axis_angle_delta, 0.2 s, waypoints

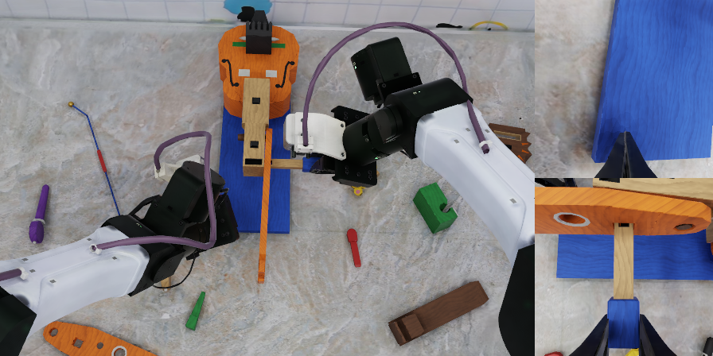R 409 -78 113, 16 49 -86, 98 -1 19, 19. L 358 62 30, 53 -32 -79, 12 -89 44, 0. Camera 1 8 841, 47 -2 -88, 1 -100 2

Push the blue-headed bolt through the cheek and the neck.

right position: 0.0 -0.4 0.1; rotation: -0.09 0.64 -0.76 0.4; gripper: 0.0
left position: -2.1 1.3 -2.9; rotation: 0.56 0.83 -0.02 6.3
